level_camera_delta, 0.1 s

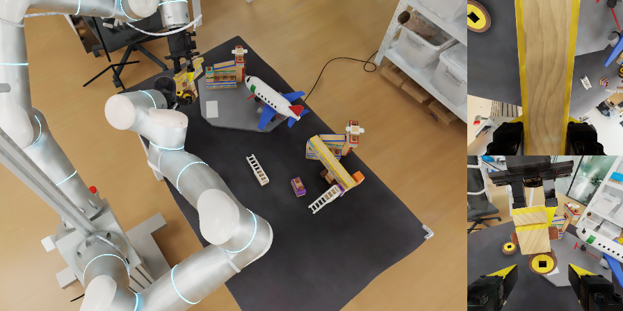R -185 1059 850, 34 66 67, 94 -24 -24, 66. L -178 1045 932, 13 71 -69, 92 -34 -18, 31. Camera 1260, 0 87 50, 100 0 0

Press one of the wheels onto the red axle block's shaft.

R498499499500500500501 L500500500500500500469
